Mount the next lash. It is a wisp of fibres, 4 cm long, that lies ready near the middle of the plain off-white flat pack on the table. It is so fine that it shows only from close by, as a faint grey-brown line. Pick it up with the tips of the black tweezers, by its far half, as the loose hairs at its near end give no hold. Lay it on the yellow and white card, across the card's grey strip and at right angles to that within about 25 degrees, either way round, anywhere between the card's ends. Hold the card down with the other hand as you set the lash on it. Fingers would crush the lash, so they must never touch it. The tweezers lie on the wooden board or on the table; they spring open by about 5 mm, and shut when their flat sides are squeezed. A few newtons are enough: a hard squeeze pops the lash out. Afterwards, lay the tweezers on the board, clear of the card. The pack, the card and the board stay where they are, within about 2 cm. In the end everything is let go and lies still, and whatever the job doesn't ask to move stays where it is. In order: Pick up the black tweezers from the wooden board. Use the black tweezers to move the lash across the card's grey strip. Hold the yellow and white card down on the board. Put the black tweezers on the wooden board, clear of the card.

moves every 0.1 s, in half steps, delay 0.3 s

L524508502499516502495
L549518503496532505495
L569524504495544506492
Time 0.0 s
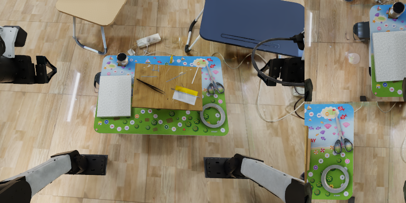C572 R589605305498589546600501501098 L415602307501587549600500498098

L574526503495550506494
L572526503497552507492
L573526505495552506494
L575528506495554506492
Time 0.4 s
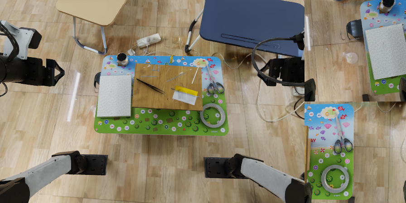C572 R589605305498589546600501501098 L422604307506588546599502483090

L576530507495554506494
L577532506493554505492
L579530504493554505494
L577530503493554505492
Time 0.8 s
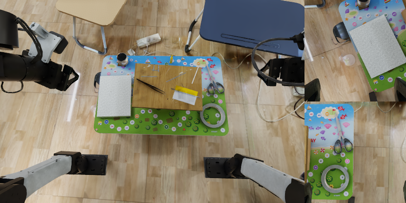C572 R589605305498589546600501501098 L434608308514590542590505458080

L577530503493554505494
L577528500493554505491
L578528501493554505494
L578524501496554505492
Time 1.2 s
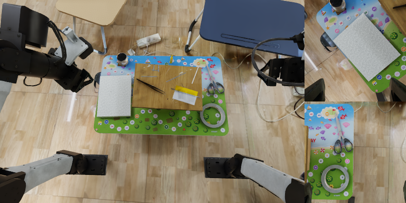C572 R589605305498589546600501501098 L445613309521592534575507435070

L579518504497554503495
L579514504497554503492
L579512504496556502494
L577516500495556503491
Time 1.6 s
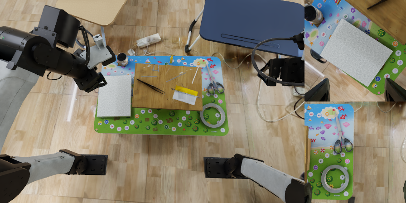C572 R589605305498589546600501501098 L457619309524594523555506417059

L576518494492556504494
L576522489491556505492
L574522488491556505494
L572524486488556506491
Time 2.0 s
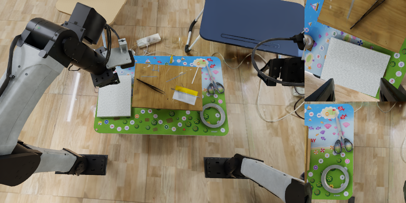C572 R589605305498589546600501501098 L469622312526595516531507405048

L571522485488556506494
L567524484488556506492
L562526480487556507495
L557530477487554507495
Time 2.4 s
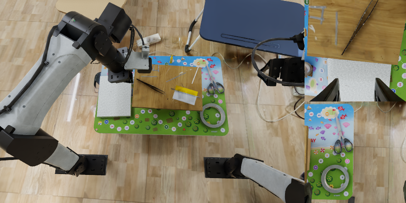C572 R589605305498589546600501501098 L482626313526596507504506400038

L552532477488548508500
L541532474488542508500
L530530475489534507500
L522526476489528507500
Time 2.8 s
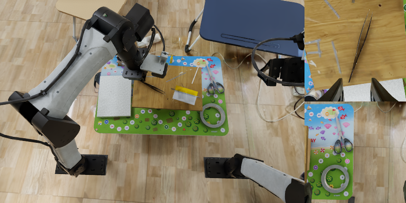C572 R589605305498589546600501501098 L493631315524597500477505403030

L515524478491522505500
L512520482491518505500
L509518482492516507500
L509518482493514505500
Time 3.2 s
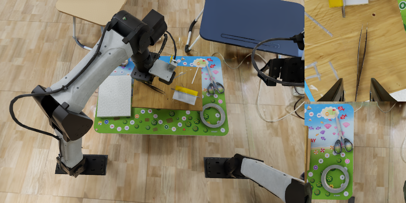C572 R589605305498589546600501501098 L499635314521598495462504408030

L509520482492514507500
L508520483492514507500
L506520487492512507500
L500516484492508507500
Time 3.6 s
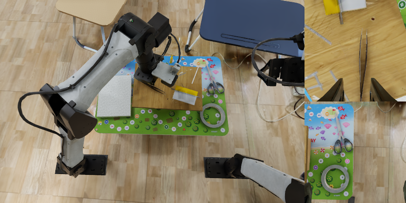C572 R589605305498589546600501501098 L501637314520598494456503410030

L497506485493506505500
L497504485493504505500
L497504485493504505500
L497504485493502505500
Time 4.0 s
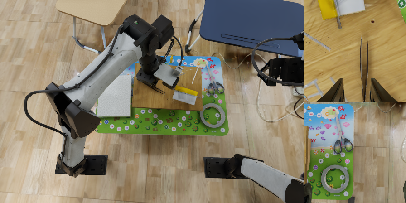C572 R589605305498589546600501501098 L502639314519598493452503412030

L496504486493502505500
L496506489495502503500
L496504492
L498502496
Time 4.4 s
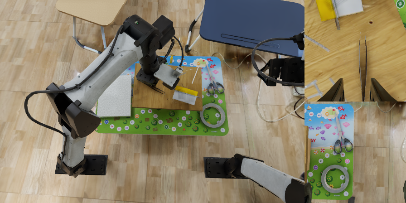C572 R589605305498589546600501501098 L502639313518598492451502413030

hold
hold
hold
hold
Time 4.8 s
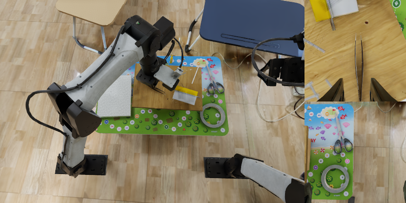C572 R589605305498589546600501501098 L502640312517598490450500413030

L498516499
L497530497498498499500
L497534500
L504508508505498494500
L508490512510498490500
L507486513512496489500
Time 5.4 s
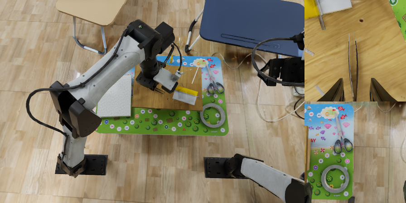C572 R589605305498589546600501501098 L500645310513598486450494413030

L504490508509496489500
L504490508508496491500
L504488511509496489500
L504490511509496489500
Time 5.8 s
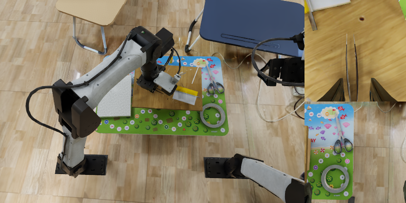C572 R589605305498589546600501501098 L500650310513598486450494413030

L502490510508496491500
L504488508506498492500
L504488508505498494500
L504488508505498494500
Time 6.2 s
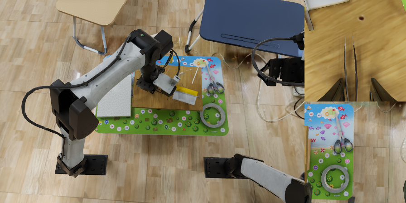C572 R589605305498589546600501501098 L500651310514598487450495413030

L504488508505498494500
L504488508505496494500
L505488507505498494500
L503488505504498495500
L502488504
L499488502
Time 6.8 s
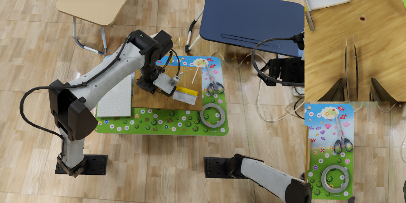C572 R589605305498589546600501501098 L501651310515598488450497413030

L497490500
L497492500
L497494500
hold
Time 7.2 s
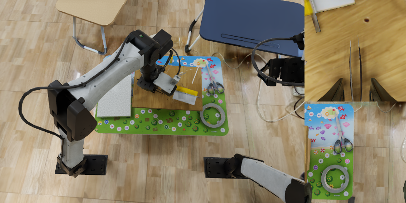C572 R589605305498589546600501501098 L501650311516598489450499413030

hold
hold
L500502500
L502506501
L502506501
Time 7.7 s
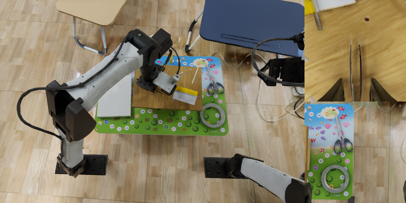C572 R589605305498589546600501501098 L501650311517598490451499413030

L502506501
L502506501500500500482
L502506501500500500482
L502506501500500500490
L502506501
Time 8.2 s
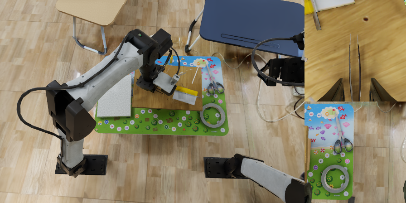C572 R589605305498589546600501501098 L501650311517598489451499413025

L502504501
L502506501
L502506501
L500504500
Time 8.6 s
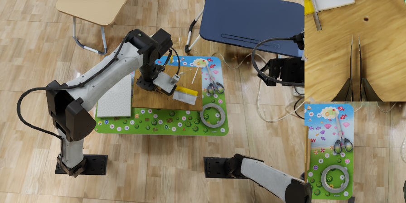C572 R589605305498589546600501501098 L501650311517598489451499413012

L498504499
L498504499
L498504499
L498504499
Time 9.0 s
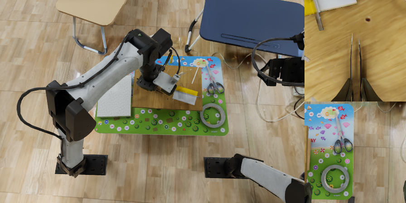C572 R589605305498589546600501501098 L501650311517598490451499413012

L498504499
L498504499
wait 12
L500502500500500500510
L500502500500500500510
L500500500500500500506
hold
hold
hold
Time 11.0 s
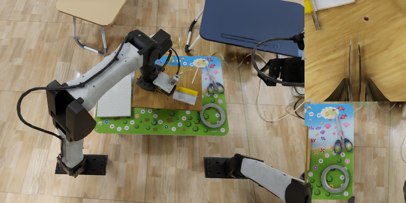C572 R589605305498589546600501501098 L501650311517598489451499413021

L502502501
L502506501
L502506501
L502506501
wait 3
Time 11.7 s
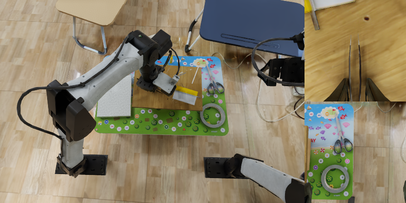C572 R589605305498589546600501501098 L501651311517598489451499413021

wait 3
L500504500
L498506499
L498506499
L498504499
L500504500500500500489
L500504500500500500489
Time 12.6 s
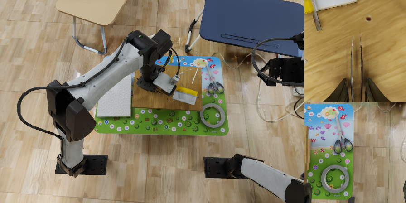C572 R589605305498589546600501501098 L501651311517598490451499413021

L498502496499500502494
L495502491
L495502491
L495502491
